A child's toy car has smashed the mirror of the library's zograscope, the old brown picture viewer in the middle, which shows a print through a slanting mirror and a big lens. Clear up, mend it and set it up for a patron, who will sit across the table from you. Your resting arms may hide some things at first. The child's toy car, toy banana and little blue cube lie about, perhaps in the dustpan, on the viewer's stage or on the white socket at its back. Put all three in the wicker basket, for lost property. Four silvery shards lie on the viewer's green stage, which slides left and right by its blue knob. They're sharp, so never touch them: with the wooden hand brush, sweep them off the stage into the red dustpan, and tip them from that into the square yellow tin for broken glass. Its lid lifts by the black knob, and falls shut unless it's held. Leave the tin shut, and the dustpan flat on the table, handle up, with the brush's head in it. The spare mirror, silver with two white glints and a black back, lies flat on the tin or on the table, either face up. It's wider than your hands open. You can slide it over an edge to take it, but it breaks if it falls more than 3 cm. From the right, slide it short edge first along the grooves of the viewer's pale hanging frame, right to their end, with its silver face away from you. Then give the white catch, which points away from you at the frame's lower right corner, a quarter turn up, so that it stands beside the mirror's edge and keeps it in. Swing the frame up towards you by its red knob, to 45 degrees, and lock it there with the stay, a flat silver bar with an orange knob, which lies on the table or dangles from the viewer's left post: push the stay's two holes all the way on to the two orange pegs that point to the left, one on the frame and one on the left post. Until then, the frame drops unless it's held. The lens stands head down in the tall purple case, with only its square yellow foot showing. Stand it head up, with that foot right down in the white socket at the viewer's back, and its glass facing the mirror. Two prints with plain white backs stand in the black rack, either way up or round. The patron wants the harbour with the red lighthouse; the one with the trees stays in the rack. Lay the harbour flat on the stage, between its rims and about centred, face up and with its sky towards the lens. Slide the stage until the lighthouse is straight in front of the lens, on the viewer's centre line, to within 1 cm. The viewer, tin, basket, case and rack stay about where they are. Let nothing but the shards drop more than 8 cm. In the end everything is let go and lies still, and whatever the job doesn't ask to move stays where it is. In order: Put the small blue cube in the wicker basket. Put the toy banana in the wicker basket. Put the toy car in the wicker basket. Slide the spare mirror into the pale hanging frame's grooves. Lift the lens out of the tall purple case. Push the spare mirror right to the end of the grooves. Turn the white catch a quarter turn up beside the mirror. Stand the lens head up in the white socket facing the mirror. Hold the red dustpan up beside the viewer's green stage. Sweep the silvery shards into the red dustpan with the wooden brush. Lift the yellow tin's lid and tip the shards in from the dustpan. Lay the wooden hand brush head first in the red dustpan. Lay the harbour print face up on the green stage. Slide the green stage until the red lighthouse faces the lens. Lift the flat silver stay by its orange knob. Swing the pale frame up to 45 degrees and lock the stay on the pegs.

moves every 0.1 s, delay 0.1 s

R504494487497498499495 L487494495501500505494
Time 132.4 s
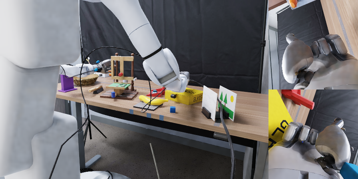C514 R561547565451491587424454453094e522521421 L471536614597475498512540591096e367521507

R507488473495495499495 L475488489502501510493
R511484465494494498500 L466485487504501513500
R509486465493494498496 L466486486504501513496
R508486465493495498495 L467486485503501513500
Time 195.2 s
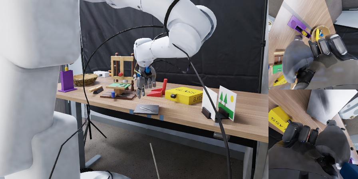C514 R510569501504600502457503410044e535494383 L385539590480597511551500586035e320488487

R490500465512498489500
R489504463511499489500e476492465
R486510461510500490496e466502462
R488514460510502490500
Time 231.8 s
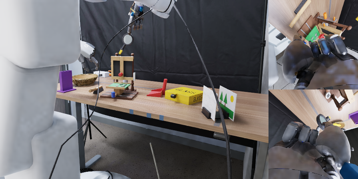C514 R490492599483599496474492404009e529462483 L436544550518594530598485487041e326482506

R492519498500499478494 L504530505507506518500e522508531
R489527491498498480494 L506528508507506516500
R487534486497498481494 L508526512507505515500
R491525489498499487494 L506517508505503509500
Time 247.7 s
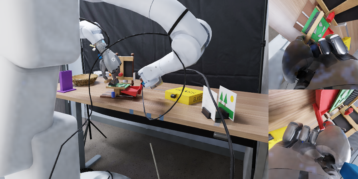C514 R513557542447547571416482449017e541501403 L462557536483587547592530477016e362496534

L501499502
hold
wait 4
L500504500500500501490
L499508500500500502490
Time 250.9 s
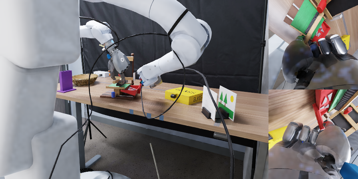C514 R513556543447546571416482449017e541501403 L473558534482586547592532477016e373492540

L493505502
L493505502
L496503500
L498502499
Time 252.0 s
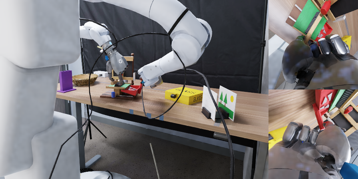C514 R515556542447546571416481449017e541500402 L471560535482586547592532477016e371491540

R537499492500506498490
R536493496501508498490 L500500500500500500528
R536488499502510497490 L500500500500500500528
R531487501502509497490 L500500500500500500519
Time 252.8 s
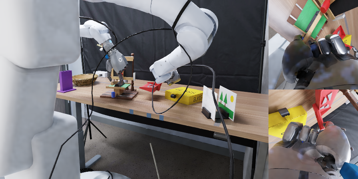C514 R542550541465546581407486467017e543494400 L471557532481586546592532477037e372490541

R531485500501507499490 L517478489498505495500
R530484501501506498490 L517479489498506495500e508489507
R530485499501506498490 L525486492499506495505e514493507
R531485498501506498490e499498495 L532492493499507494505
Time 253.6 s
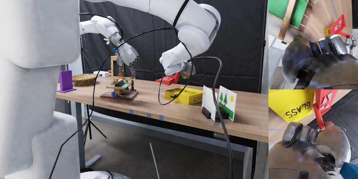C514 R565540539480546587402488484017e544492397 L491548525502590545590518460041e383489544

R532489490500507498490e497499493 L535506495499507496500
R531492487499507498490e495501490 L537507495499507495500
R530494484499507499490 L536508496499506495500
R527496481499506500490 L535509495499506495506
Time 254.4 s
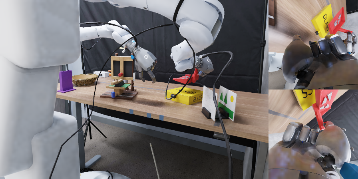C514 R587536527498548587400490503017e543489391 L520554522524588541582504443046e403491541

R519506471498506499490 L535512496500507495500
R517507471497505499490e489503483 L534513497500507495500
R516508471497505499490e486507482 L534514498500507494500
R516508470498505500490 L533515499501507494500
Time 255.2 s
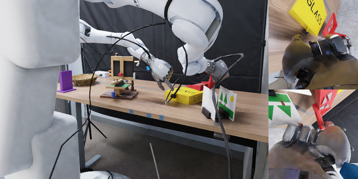C514 R601541506510554584402492517017e536489380 L545566520546582534567492427046e422489534

R506501491 L510509503501503498500
R507500493499501500490 L503504502
R508499494 L501500502
R509499493498501500490 L501499501
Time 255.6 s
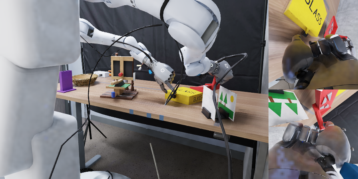C514 R604542502512555582402492520017e534491378 L548569521549581533564491424046e427488531

R507499495
R506498496499501499490e497504499
R506499496e496505499
R506499496499501500490
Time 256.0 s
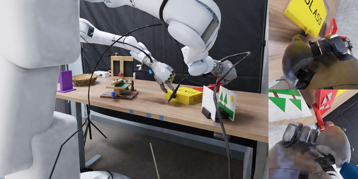C514 R607543499513557581403493521017e534490377 L549569521549581533564492424046e427488531

R506497497
R504498499
hold
R499499501
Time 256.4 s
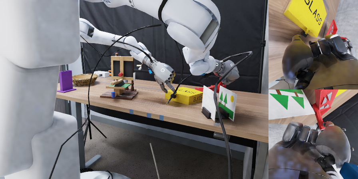C514 R609543498514558580403493523017e533491377 L549569521549581533564492424046e427488531

R499498502
R499498502
R499498502
R499499501
R499499501
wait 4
Re492513499
Re483525499
Re478532501
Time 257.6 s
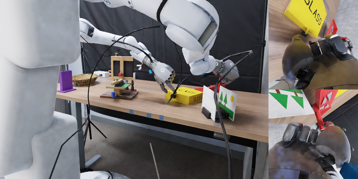C514 R608542498514558580403494521017e531493376 L549569521549581533564492424046e427488531

R502498501e477532503
R502498500e475534506
Re471536508
Re469537511
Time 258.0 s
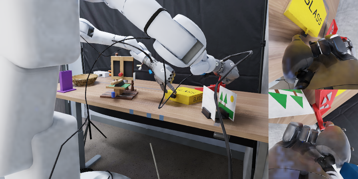C514 R608542499514558581402494521017e524503377 L549569521549581533564492424046e427488531

R501501499e468537514
R501501499e467536517
R501502498e466534520
R500502498e466533523
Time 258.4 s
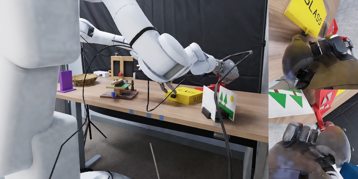C514 R608542499514557581402494521017e515513381 L549569521549581533564492424046e427488531

R500503498e466531525
R500503498e466529528
R500503498e466527530
R499503499e472521527
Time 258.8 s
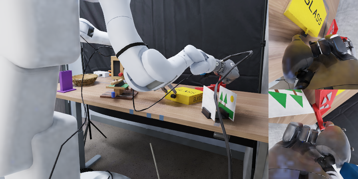C514 R609542499514557581403494522017e506522387 L549569521549581533564492424046e427488531

R499503499
R499504499
R499504499
R498503499
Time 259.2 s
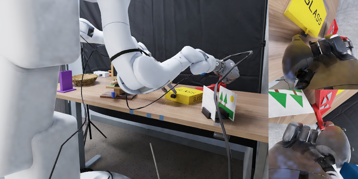C514 R609542498514557581403493522017e501526392 L549569521549581533564492424046e427488531

R499502499
hold
hold
hold
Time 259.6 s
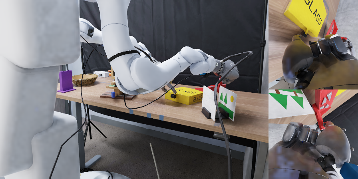C514 R608542498514558581403493522017e500526393 L549569521549581533564492424046e427488531

hold
hold
L500503501505499494500
L501507502509499488500
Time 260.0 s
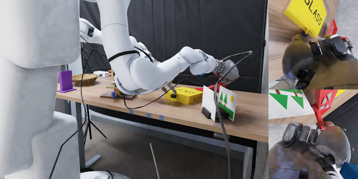C514 R608542498514558580403493522017e499527393 L549568522551579535565492424046e426489531

L496513498510499487500
L494516496510499487500
L497515496510499487500
L498516497509499489500
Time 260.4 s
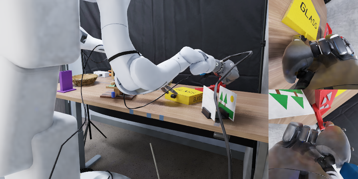C514 R608542498514558580403493522017e499527393 L550571524563561547565491424046e416497532

L498512497505499494500
L500509498
L503506503
L504506503
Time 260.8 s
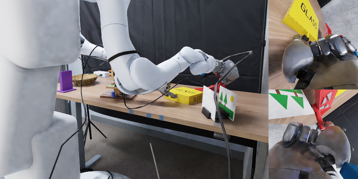C514 R608542498514558580403493522017e499527393 L551574524567553552565491425046e414501529

L504505503
L505505503
L504504502
L502503500500501500460
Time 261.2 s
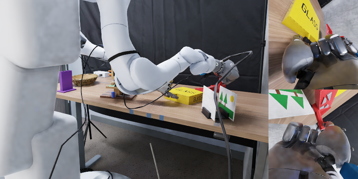C514 R608542498514558580403493522017e499527393 L552576525567553552565491425046e416501528

L500502499500501500460
L500501500500500500479
L500501500500500500482
L499501500500500500482
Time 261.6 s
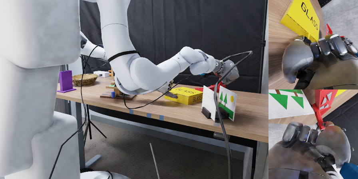C514 R608542498514558580403493522017e499527393 L553576525568553551565491424022e417501528

L499501500500500500482
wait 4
L500485500501500499490
L500470500501500497490
L501471501
L503470503500500497490
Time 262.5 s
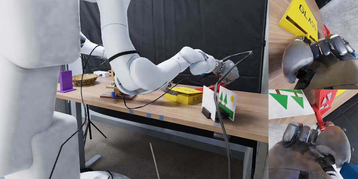C514 R608542498514558580403493522017e499527393 L553569525569551552564491424022e414500531

L505465504501499497490
L506469504501500497490
L509468506501500497490
L511465508500500496490
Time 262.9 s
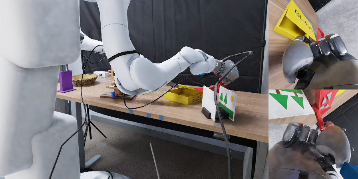C514 R608542498514558580403493522017e499527393 L554560526570549553565490424021e413497534

L511468508500500496490
L513469510501499496490
L515468512501499497490
L514471511501499497490
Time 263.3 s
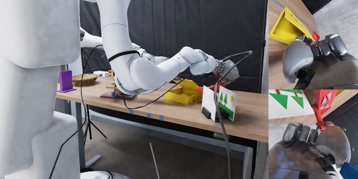C514 R608542498514558580403493522017e499527393 L557550529571546553564488424021e413493536

L517470514501500496490
L519471515501500496490
L517474514501499497490
L518476515501499497490
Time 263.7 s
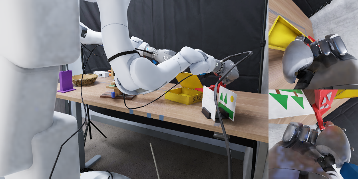C514 R608542498514558580403493522017e499527393 L563541534573542554564486424020e417489536

L522475518501499496490
L519479516501499497490
R493499507497500498490 L520482517501499497490
R486498514493501495490 L524481520501499497490
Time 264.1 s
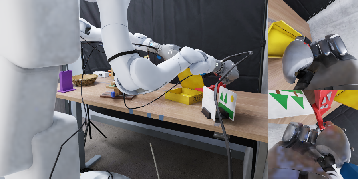C514 R608542498515558580403494522017e500527393 L570533539574539555564485425020e423486535

R485497516494500496490 L521485516
R483497518495499496490 L522487517500499497490
R483497516493499495490 L525487520501500496490
R484498515494499496490 L521490516
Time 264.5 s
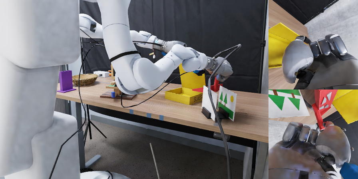C514 R603541503519564574403502524017e500527395 L578528547575535556564483425019e431482531

R483496516494499494490 L511495507
R481496517492500491490 L504498501
R476495519491499487490 L501499499
R475495519491498485490 L501499499
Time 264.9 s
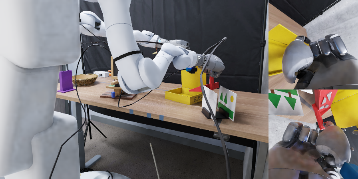C514 R597539508527569567404515523017e502527396 L582526550575534556564482425019e437480527

R475497517491498485490 L501499499
R476497516491498485490 L501499498
R477500516490498485490 L501499498
R479501515489499486490
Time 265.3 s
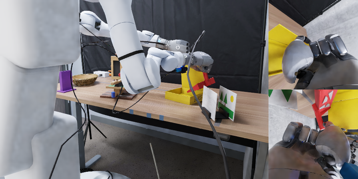C514 R589536514542569559410539519017e504527398 L582526550575534556564482425019e437480527

R486503510493499492490
R488503510494499493490
R490501508493500491490
R488502510493499491490e495504510
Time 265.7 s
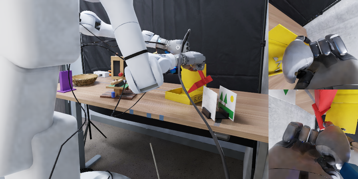C514 R583536518552568553416553514017e506527401 L582526550575534556564483425019e437480527

R492503506496499495490e490505506
R494506503497500497490
R494504502496501496490
R493503504496500495490
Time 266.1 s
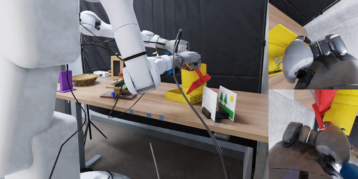C514 R580535520557566549421561510017e504528404 L582526550575534556564483425019e437480527

R493502506496500495490e491504506
R494502504495500495490e488505506
R495504503496500497490
R498503500
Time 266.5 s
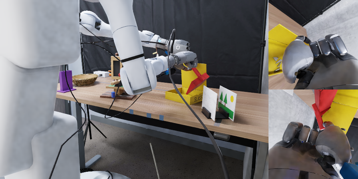C514 R578535522562564546426567507017e502529406 L582526550575534556564483425019e437480527

R499503500
hold
R500502499
hold
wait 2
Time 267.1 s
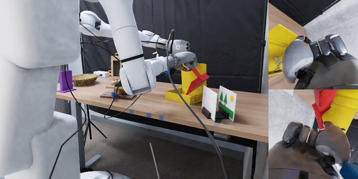C514 R577536522562564545426567506017e502529406 L582526550575534556564483425019e437480527

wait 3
R508500494505500505490
R516500488509501511490
R521498482510502514490
R521497481510501514490
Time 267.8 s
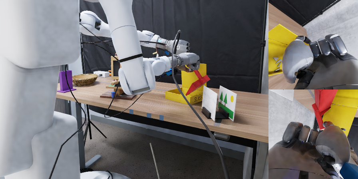C514 R580537520555567549420559511017e501529404 L582526550575534556564483425019e437480527

R521498481510501514490
R522498480510501513490
R524499480510501514490
R527502478510502514490
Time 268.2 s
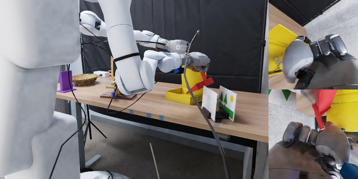C514 R588537514541569559410539518017e499529399 L582526550575534556564483425019e437480527

R528502478509502513490 L489504491499500501490
R527502478508501513490 L479509481499500503490
R520500484505501509490 L480509482
R520499484505501509490 L480512483500501502490
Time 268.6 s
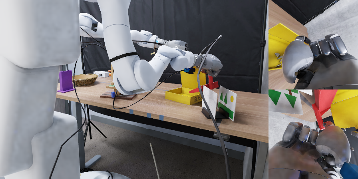C514 R597539507529569566404519522017e499528397 L578528545575536556564483425019e431482531

R519503485507500512490 L477515483499500503490
R519500485506501508490 L480514486
R512498491503501503490 L481517486500501503490
R503499499 L479522485500500503490
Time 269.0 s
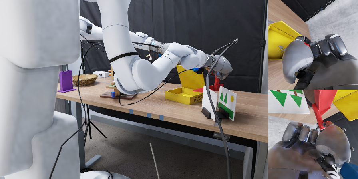C514 R604540502521567571403505524017e499528396 L571533538574539555564484425019e423486535

L482520488499500503490
L482524488499500503490
L481528487499500504490
L484526489500501504490
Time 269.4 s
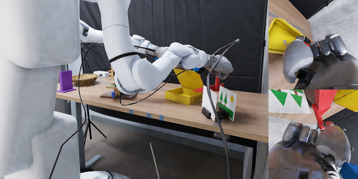C514 R604540502521567571403505524017e499528396 L565539533573541554564485425019e418489536

L485529490500501504490
L484534490500500504490
L485531492500499504490
L486534494500499504490
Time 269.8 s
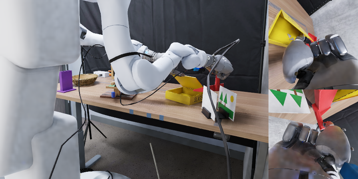C514 R604540502521567571403505524017e499528396 L560548527572544553564486424019e416492535

L487536495500500504490
L488533497500500504490
L490533498500500504490
L493532499500500504490
